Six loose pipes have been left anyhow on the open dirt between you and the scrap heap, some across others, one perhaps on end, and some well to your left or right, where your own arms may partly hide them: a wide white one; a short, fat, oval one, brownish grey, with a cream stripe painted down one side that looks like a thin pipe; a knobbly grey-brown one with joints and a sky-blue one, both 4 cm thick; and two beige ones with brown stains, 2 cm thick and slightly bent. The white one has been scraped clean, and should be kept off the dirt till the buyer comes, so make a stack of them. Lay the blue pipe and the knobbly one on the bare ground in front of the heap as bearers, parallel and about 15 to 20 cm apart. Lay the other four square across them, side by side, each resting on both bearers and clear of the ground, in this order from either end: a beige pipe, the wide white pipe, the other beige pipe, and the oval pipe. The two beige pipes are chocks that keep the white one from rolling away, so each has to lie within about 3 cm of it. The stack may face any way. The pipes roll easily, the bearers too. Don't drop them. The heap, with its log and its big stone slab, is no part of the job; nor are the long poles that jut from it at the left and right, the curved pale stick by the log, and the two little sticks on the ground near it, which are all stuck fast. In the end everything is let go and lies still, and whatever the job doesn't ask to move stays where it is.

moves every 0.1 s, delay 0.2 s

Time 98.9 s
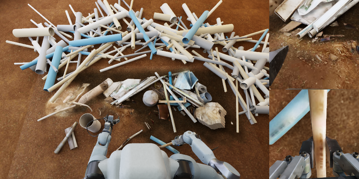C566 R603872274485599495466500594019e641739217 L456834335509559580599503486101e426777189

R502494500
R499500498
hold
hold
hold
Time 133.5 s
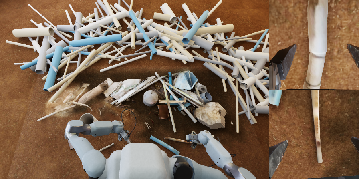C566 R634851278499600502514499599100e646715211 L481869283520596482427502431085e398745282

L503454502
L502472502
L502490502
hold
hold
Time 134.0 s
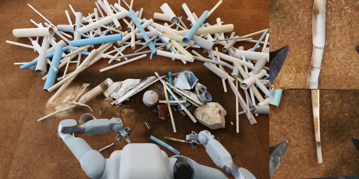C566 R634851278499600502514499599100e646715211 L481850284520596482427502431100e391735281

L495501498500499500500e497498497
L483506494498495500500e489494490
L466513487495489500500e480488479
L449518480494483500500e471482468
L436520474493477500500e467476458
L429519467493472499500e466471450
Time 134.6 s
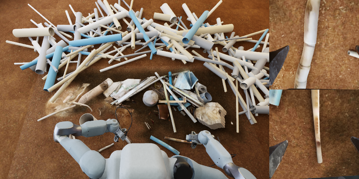C566 R634851278499600502514499599100e646715211 L473853280524595480436500423100e386731275

L423516465495468500500e469467443
L421512461496465501500e473466438
L421507460498462502500e480465436
L422504459500461504500e487465436
L425500459502463506500e494468439
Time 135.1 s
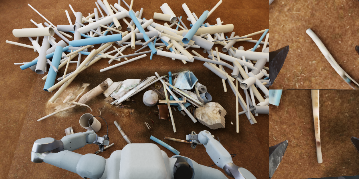C566 R634851278499600502514499599100e646715211 L434861261536593493495494400100e371715244

L433497459502467506500e499471446
L442495462502472506500e503476455
L457496471502478505500e504484465
L475497482501488503500e503490480
L491498494501496501500e501496493
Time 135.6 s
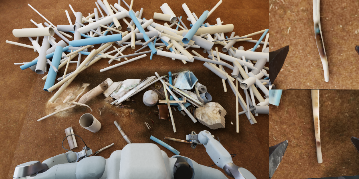C566 R634851278499600502514499599100e646715211 L403859243524596515550501414100e369701219

L498499501
hold
hold
hold
R495505493500502503500e498502494
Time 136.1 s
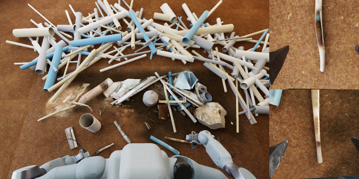C566 R634851278499600502514499599100e645716210 L401859241523596516553502415100e370699216

R481518475501507511500e492510478
R463532457504513521500e483519459
R448537450507518526500e475525449
R442532456509521526500e470527450
R447523469509520522500e471524459
R466513482506514514500e479517475
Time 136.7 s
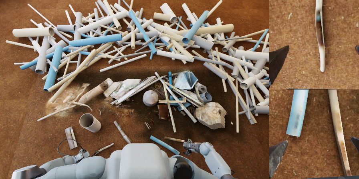C566 R615862263469594513534498594100e639723196 L401859241523596516553502415100e370699216

R487505494502506506500e491508490
hold
R501500502
hold
hold
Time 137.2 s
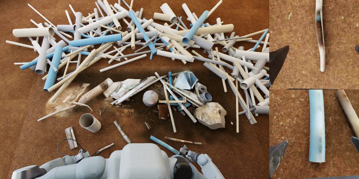C566 R604867256456586525549500587100e632729186 L401859241523596516553502415100e370699216

R488504508500500500481
R476508515500500500481
R475506515501500500486
R475507515
R472509516
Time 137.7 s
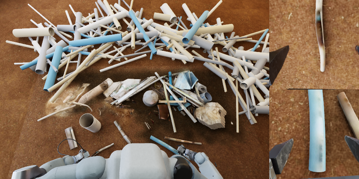C566 R598869260456586526549499587082e631733186 L401859241523596516553502415100e370699216

R467509520
R478505514
R482512511
R483524510
R486521508
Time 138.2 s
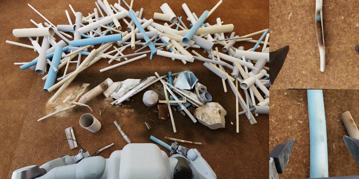C566 R586874267456586526549499587082e628742188 L401859241523596516553502415100e370699216

R493514506
R497511504
R495511502
R495511502
R496510502
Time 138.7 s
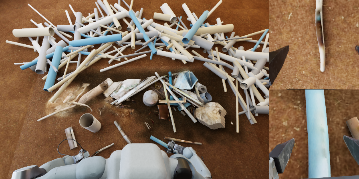C566 R581882270456586526549499587082e625750191 L401859241523596516553502415100e370699216

R496510503
R496511503
R497507502500500500460
R500502500500500500460
R500500500500500500460
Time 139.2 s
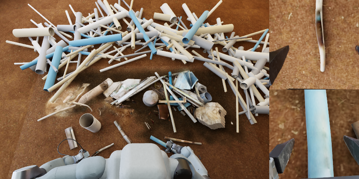C566 R579886271456586526549499587076e623754192 L401859241523596516553502415100e370699216

R500500500500500500460
R500500500500500500460
R500500500500500500463
R500500500500500500463
R500500500500500500463
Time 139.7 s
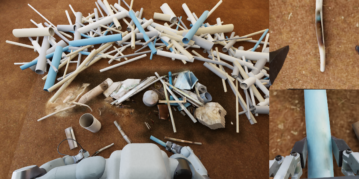C566 R579886271456586526549499587037e623754192 L401859241523596516553502415100e370699216

R500492500
R500483500
R498471501
R495463502
R490459506
R485458509
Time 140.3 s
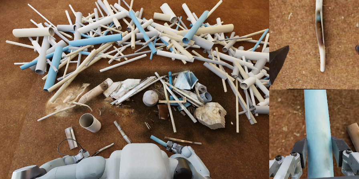C566 R579878271456586526550499587037e625749190 L401859241523596516553502415100e370699216

R483460510
R483463510
R490478506
R495492502
R499500498
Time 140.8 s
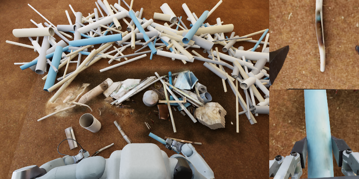C566 R573860276456586526550499587037e629740188 L401859241523596516553502415100e370699216

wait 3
R497500501e500501500
R491499506501502502490e499504502
R481498516503504505490e498510505
R471498524504506507490e497516509
R464498530504507508490e496521513
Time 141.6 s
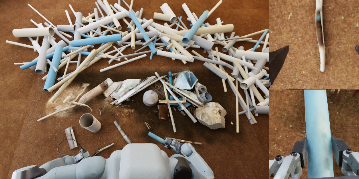C566 R570859277455585527551499586037e629741189 L401859241523596516553502415100e370699216

R458497534504508509490e496525517
R453496538504509510490e495527521
R448494540503509511490e494529526
R445493540502509511490e494530531
R444492540501509511490e493530535
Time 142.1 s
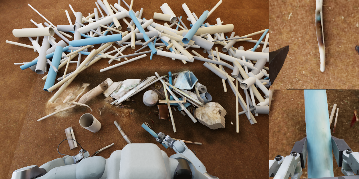C566 R547857295446574541565505576037e627753199 L401859241523596516553502415100e370699216

R444493536500508510490e493528540
R444494533499506508490e493526544
R446495528498504506490e492523548
R450497523498503504490e492519551
R455500518497502501490e493514554
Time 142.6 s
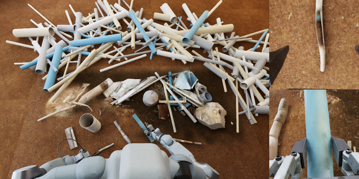C566 R521854311442566548573517566037e623766216 L401859241523596516553502415100e370699216

R461504513496501499490e492510556
R469506510496500496490e492505556
R479510507496498493490e492500554
R487512506497498491490e493496552
R497513506498498489490e493492550
